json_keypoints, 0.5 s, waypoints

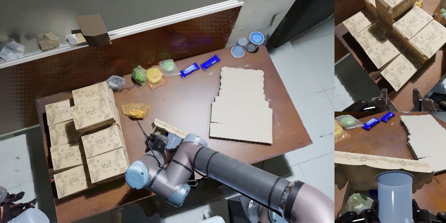R 370 2 129, 31 -46 -83, -67 -73 15, 54. L 314 509 304, 22 -20 -96, -67 -74 0, 45. Camera 215 66 1146, 28 -9 -95, -30 -96 0
{"right": {"points": [332.4, 57.7, 228.8, 394.7, 29.2, 123.6, 345.4, -24.5, 134.8]}, "left": {"points": [288.1, 532.8, 419.0, 292.5, 485.0, 304.3, 336.0, 532.9, 304.3]}}

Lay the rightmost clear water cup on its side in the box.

{"right": {"points": [338.2, 50.5, 218.4, 392.5, 13.3, 114.9, 358.9, -23.3, 122.6]}, "left": {"points": [288.3, 532.9, 418.9, 292.3, 484.9, 304.3, 336.2, 533.0, 304.2]}}
